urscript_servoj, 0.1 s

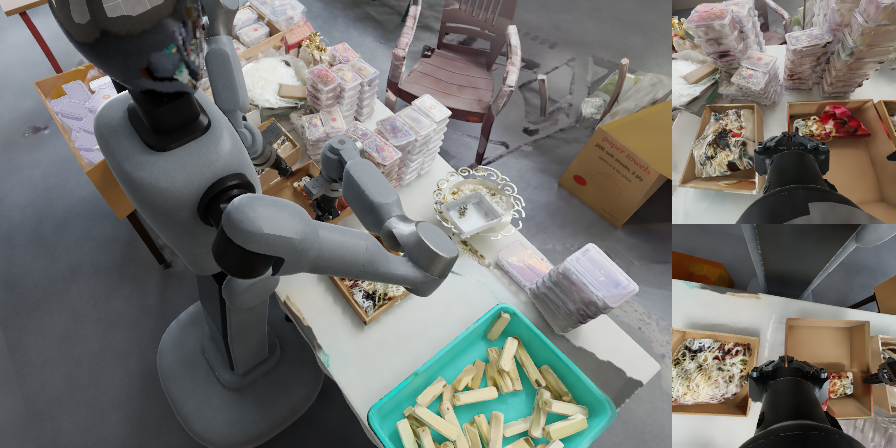R joints -8 66 -64 103 -24 15 -78, 266 5 98, -19 9 -98, -7 99 10, 5. L joints 160 46 -60 -130 -118 -33 -62, 310 214 99, 49 8 -87, 5 -100 -7, 5. Camera -106 -595 1220, 31 43 -84, 82 -58 1
servoj([-0.1346, 1.1486, -1.1192, 1.8047, -0.4138, 0.2652, -1.3573]) # right
rq_move(242) # right
servoj([2.8006, 0.7978, -1.0464, -2.2747, -2.0520, -0.5731, -1.0877]) # left
rq_move(242) # left

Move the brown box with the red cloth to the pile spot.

servoj([-0.1105, 1.1571, -1.1655, 1.7773, -0.4145, 0.2838, -1.3103]) # right
rq_move(255) # right
servoj([2.8338, 0.8087, -1.0533, -2.2521, -2.0516, -0.5963, -1.0868]) # left
rq_move(255) # left
